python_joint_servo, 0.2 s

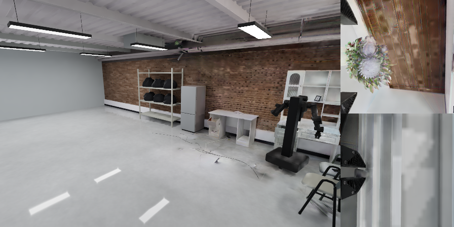R joints 56 -21 -7 -104 -12 2 13, 163 -329 -100, 64 19 -74, 28 -96 0, 18. L joints 33 18 51 -159 44 55 -24, 371 314 338, 92 -30 -27, -31 -95 -2, 108. Camera -3850 -1352 1109, 53 82 -23, 84 -54 0
right.servo_j([0.977, -0.373, -0.124, -1.821, -0.201, 0.034, 0.226])
right.gripper.move(0.018)
left.servo_j([0.578, 0.322, 0.894, -2.776, 0.772, 0.952, -0.425])
left.gripper.move(0.108)

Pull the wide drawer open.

right.servo_j([1.071, -0.358, -0.151, -1.737, -0.197, -0.133, 0.252])
right.gripper.move(0.000)
